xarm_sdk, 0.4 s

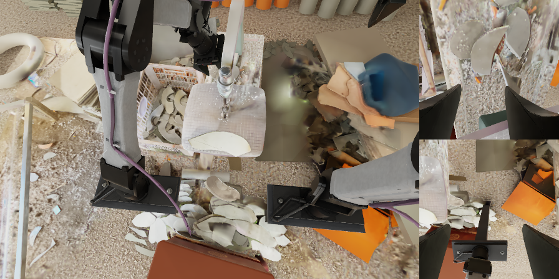R 272 -274 817, 46 2 -89, -2 -100 -3, 85. L 429 60 494, 26 -35 -90, -10 -94 33, 52. Camera -75 0 1073, 38 9 -92, 9 -99 -5
right.set_servo_cartesian([272.5, -274.0, 816.6, -178.3, -27.5, -1.8])
right.set_gripper_position(833)
left.set_servo_cartesian([428.6, 60.1, 493.8, 159.9, -16.3, -0.4])
left.set_gripper_position(505)

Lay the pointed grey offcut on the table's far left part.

right.set_servo_cartesian([272.5, -273.9, 816.6, -178.4, -27.4, -1.8])
right.set_gripper_position(840)
left.set_servo_cartesian([433.3, 51.5, 473.5, 159.8, -16.9, 0.1])
left.set_gripper_position(494)
